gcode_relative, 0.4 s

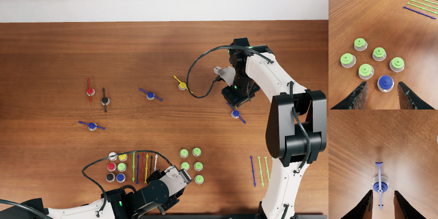R 381 -204 52, -9 -6 -99, 55 -84 0, 23. L 130 -13 60, 44 -67 -59, -84 -55 -1, 35. Camera 9 28 897, 38 1 -92, 0 -100 -1

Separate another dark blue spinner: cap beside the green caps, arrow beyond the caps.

T1 G91 G1 X0.5 Y-0.2 Z-0.3 A0.0 B0.0 C0.0 S24.5
